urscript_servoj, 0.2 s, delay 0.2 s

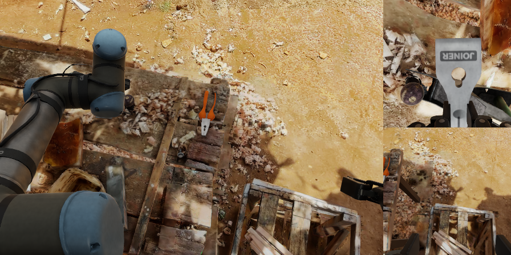R joints -72 -54 -110 -79 84 15, 368 -323 425, 48 2 -88, 1 -100 -2, 88. L joints -76 -107 -101 -51 105 182, 614 355 154, 9 30 -95, -25 93 27, 21. Camera 112 -22 1073, 43 9 -90, 20 -98 0
servoj([-1.2635, -0.9393, -1.9200, -1.3841, 1.4676, 0.2699]) # right
rq_move(0) # right
servoj([-1.3326, -1.8641, -1.7559, -0.8983, 1.8288, 3.1733]) # left
rq_move(195) # left

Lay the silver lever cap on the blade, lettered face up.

servoj([-1.3610, -1.9631, -1.7221, -0.8028, 2.0025, 2.6980]) # left
rq_move(226) # left
